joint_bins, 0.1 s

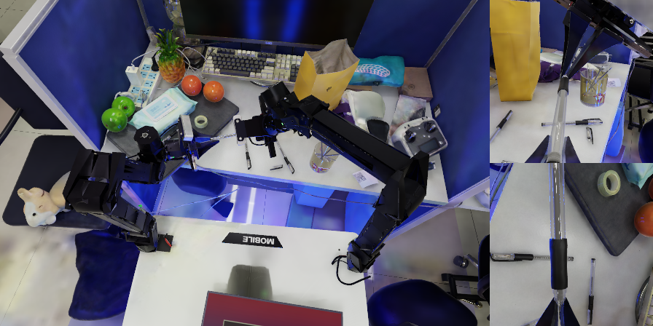R joints 45 97 85 -42 -7 -68, 313 22 186, 31 48 -82, 83 28 49, 2. L joints -2 83 18 66 69 1, 275 136 178, 34 -94 0, -94 -34 2, 8. Camera -176 14 894, 47 3 -88, 9 -100 1

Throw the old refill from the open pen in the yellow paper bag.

121 125 124 128 124 123 0 128 128 128 128 128 128 0
